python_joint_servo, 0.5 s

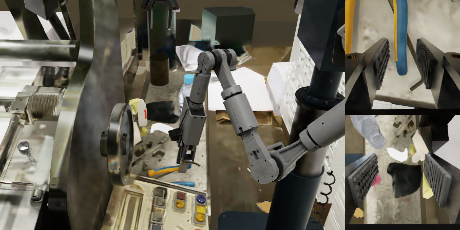R joints -19 80 85 -80 66 117 -30, 483 -55 333, 2 47 -88, 100 -5 0, 49. L joints 48 104 -70 -103 -15 127 -62, 397 251 29, 16 2 -99, 19 -98 1, 29. Camera 381 1021 699, 5 -84 -55, -100 -6 0
right.servo_j([-0.337, 1.397, 1.483, -1.399, 1.157, 2.049, -0.530])
right.gripper.move(0.049)
left.servo_j([0.839, 1.808, -1.214, -1.796, -0.263, 2.220, -1.090])
left.gripper.move(0.029)

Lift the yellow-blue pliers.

right.servo_j([-0.346, 1.395, 1.483, -1.408, 1.157, 2.047, -0.531])
right.gripper.move(0.052)
left.servo_j([0.849, 1.774, -1.184, -1.786, -0.304, 2.180, -1.119])
left.gripper.move(0.000)
